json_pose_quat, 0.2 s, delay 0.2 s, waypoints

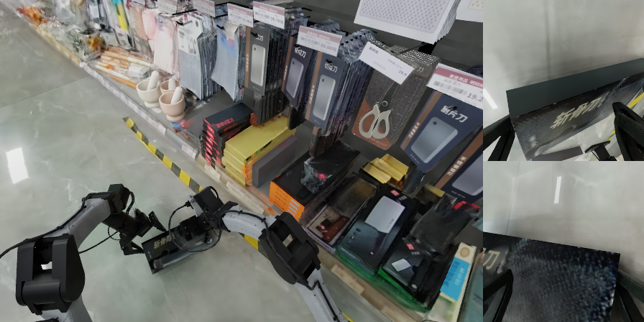R 398 104 41, 24 61 -75, 59 -71 -38, 98. L 347 237 68, -4 -46 -89, 55 -75 37, 97. Camera -77 -56 886, 68 -4 -73, -8 -100 -2
{"right": {"position": [0.398, 0.104, 0.041], "rotation": [0.277, -0.898, -0.263, -0.216], "gripper": 0.098}, "left": {"position": [0.347, 0.237, 0.068], "rotation": [0.221, 0.932, 0.275, -0.084], "gripper": 0.097}}

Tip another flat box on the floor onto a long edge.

{"right": {"position": [0.359, 0.109, 0.085], "rotation": [0.325, -0.856, -0.298, -0.271]}, "left": {"position": [0.349, 0.201, 0.128], "rotation": [0.260, 0.937, 0.230, 0.040], "gripper": 0.096}}
